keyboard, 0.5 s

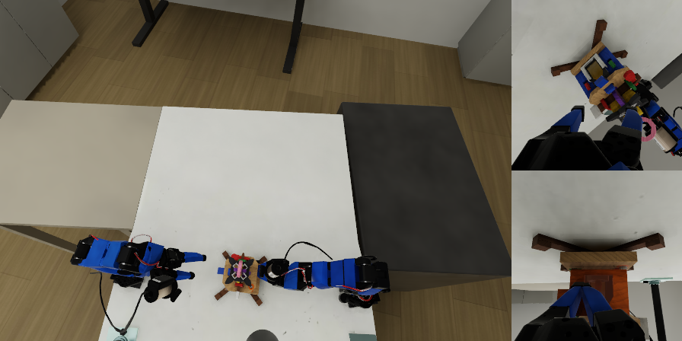R 21 770 90, -81 58 9, -12 -1 -99, 0. L -134 680 95, 72 68 -10, 56 -49 66, 45. Camera 824, 2 88 47, 100 -2 0

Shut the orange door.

R> a3
